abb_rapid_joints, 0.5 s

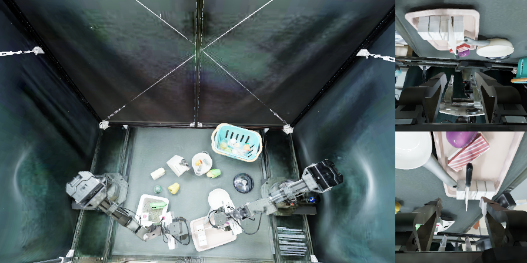R joints 23 -12 42 -7 27 13, -139 -128 127, -16 50 -85, -96 -29 1, 50. L joints -38 10 30 -95 -40 63, -171 23 134, 15 -83 -54, 98 19 -2, 42. Camera -206 -1 1244, 44 -1 -90, 2 -100 2
T_ROB_R: MoveAbsJ [23.2,-11.9,42.2,-6.7,27.1,12.8], vmax, fine, tool0;
T_ROB_R: g_MoveTo 50.4;
T_ROB_L: MoveAbsJ [-37.6,10.2,30.2,-94.9,-39.6,63.4], vmax, fine, tool0;
T_ROB_L: g_MoveTo 42.4;

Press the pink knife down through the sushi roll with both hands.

T_ROB_R: MoveAbsJ [26.4,-1.2,33.5,-7.3,33.9,14.5], vmax, fine, tool0;
T_ROB_R: g_MoveTo 49.5;
T_ROB_L: MoveAbsJ [-38.5,21.4,15.6,-110.5,-44.1,74.0], vmax, fine, tool0;
T_ROB_L: g_MoveTo 42.0;
